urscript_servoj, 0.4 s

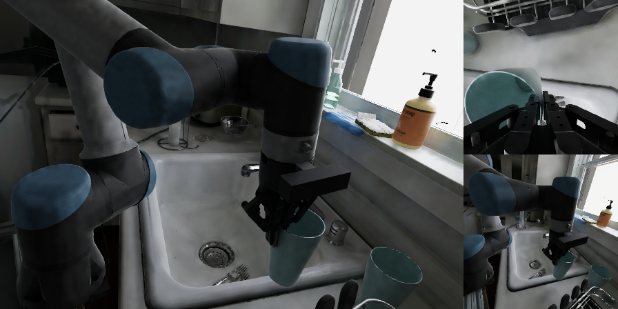R joints -246 -109 127 -113 -85 37, 286 -257 177, 11 -3 -99, -97 21 -12, 4. Camera -38 -497 490, 59 69 -42, 80 -59 14
servoj([-4.2936, -1.8979, 2.2239, -1.9636, -1.4792, 0.6386])
rq_move(242)

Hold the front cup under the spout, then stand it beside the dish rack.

servoj([-4.3412, -1.8390, 2.2564, -2.0503, -1.4764, 0.5937])
rq_move(254)
